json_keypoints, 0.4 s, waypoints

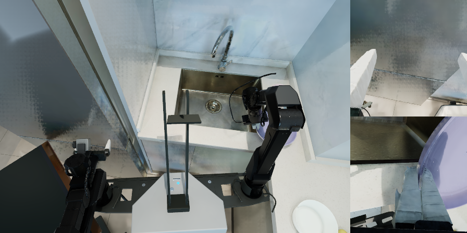R 234 -409 42, -4 -36 -93, -3 -93 36, 4. L 145 335 140, 93 3 -36, 1 -100 -5, 101. Camera -176 23 904, 49 -3 -87, -5 -100 1
{"right": {"points": [238.0, -366.0, 153.9, 234.1, -397.8, 37.7, 233.3, -420.4, 46.4]}, "left": {"points": [33.3, 331.8, 184.0, 145.5, 274.6, 137.2, 144.5, 395.4, 143.3]}}

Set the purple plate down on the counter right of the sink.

{"right": {"points": [227.1, -388.4, 138.8, 223.8, -422.8, 23.5, 222.2, -441.4, 30.8]}}
